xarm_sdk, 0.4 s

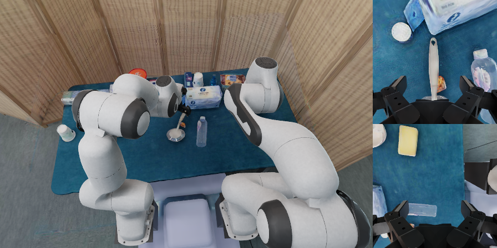R 325 -257 309, -1 1 -100, -100 2 1, 85. L 491 21 95, 11 -19 -97, -36 -92 14, 85. Camera -186 15 1154, 50 -2 -87, -4 -100 0
right.set_servo_cartesian([324.6, -256.9, 308.6, 179.6, 0.7, -91.2])
right.set_gripper_position(849)
left.set_servo_cartesian([490.8, 20.9, 95.4, 171.7, -9.9, -20.0])
left.set_gripper_position(849)

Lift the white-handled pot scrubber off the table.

left.set_servo_cartesian([492.0, 18.2, 66.6, 171.7, -9.9, -20.0])
